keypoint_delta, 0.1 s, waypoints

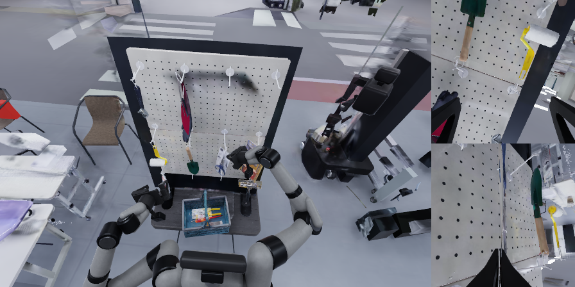R 83 729 591, -59 61 52, -66 -1 -75, 1. L -226 709 417, 9 36 93, -93 36 -5, 89. Camera 1356, 2 73 68, 100 -3 0

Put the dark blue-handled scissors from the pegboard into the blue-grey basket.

R502490479499500498505501505
